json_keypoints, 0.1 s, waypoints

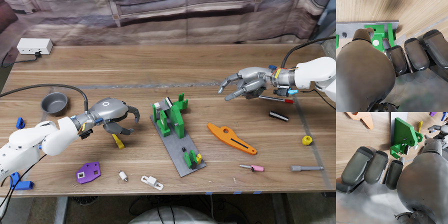R 566 -175 198, -44 75 -49, -83 -12 55, 56, tips -49 -129 237, -47 -198 238, -14 -141 137, 7 -140 130, 21 -146 122. L 522 135 96, 6 -38 -92, 91 -35 21, 25, tips -58 153 218, -59 187 219, -25 149 131, -6 151 126, 10 156 118. Camera 37 28 877, 57 -1 -82, -3 -100 0
{"right": {"points": [618.2, -265.3, 257.2, 597.5, -170.5, 176.9, 534.3, -179.5, 219.0], "thumb": [-48.8, -128.5, 237.4], "index": [-46.9, -198.0, 237.7], "middle": [-13.6, -141.1, 136.7], "ring": [7.0, -139.8, 130.2], "little": [20.8, -146.3, 122.1]}, "left": {"points": [514.6, 180.6, 206.7, 542.4, 127.2, 100.5, 501.2, 143.2, 91.2], "thumb": [-58.3, 153.0, 218.3], "index": [-58.9, 187.1, 218.9], "middle": [-24.9, 149.4, 130.6], "ring": [-5.8, 150.9, 125.7], "little": [10.2, 155.9, 118.1]}}

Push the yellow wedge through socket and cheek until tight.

{"right": {"points": [617.7, -265.3, 256.7, 597.9, -170.3, 176.0, 533.1, -179.6, 218.9], "thumb": [-48.7, -128.8, 237.4], "index": [-46.7, -197.5, 237.7]}, "left": {"points": [516.3, 184.6, 206.2, 544.2, 140.0, 95.8, 503.9, 162.5, 86.6]}}
